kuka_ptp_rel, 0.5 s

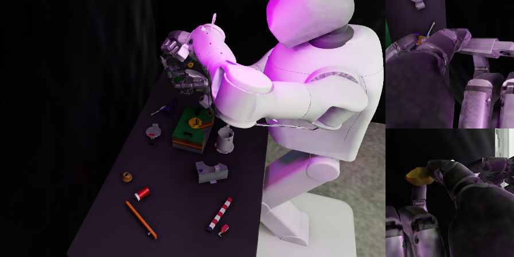R joints 31 -24 37 90 -64 -47 18, 510 -6 260, 54 82 21, -84 54 4, 12, tips -45 -84 197, -44 -102 196, -28 -77 98, -6 -78 91, 12 -85 82. L joints 122 -31 -19 103 -120 33 -10, 530 20 354, 63 30 -71, 64 -73 25, 11, tips -43 87 192, -44 107 193, -26 79 99, -6 81 93, 13 87 83. Camera 227 890 994, 16 -67 -72, -97 -22 0

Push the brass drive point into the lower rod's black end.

R: PTP_REL {A1 -0.69, A2 -0.27, A3 2.17, A4 2.58, A5 -3.64, A6 0.58, A7 -5.84}
R: GRIP(0.0)
L: GRIP(0.0)
